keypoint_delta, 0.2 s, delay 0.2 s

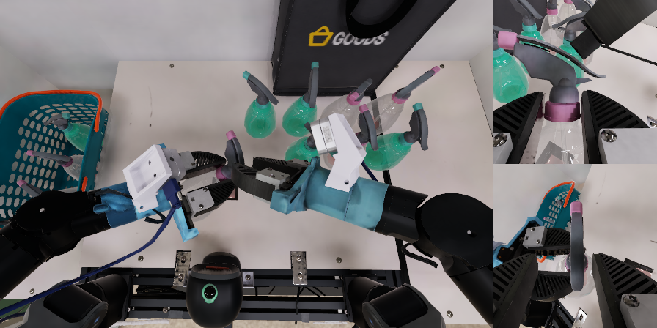R 3 344 92, -83 42 38, 55 74 38, 50. L -43 389 94, 83 43 36, 43 -9 -90, 31. Camera 583, -1 96 28, 100 1 0

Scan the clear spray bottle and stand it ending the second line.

R489511511499501500506506503 L500500500486503528513497472
